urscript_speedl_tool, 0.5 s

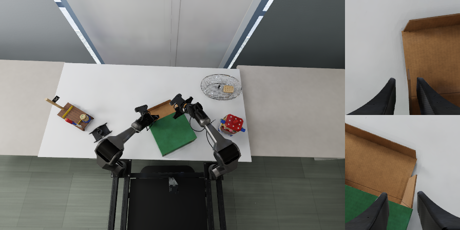R 64 929 370, -32 86 40, 65 -11 75, 33. L -147 1019 307, -16 95 26, 94 7 34, 25. Camera 1108, 3 95 32, 100 -3 0

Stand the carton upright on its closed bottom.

speedl(in_tool([0.011, 0.021, 0.017, 0.01, -0.14, 0.24]), a=5) # right
rq_move(174) # right
speedl(in_tool([0.000, 0.000, -0.001, -0.01, -0.01, 0.01]), a=5) # left
rq_move(188) # left
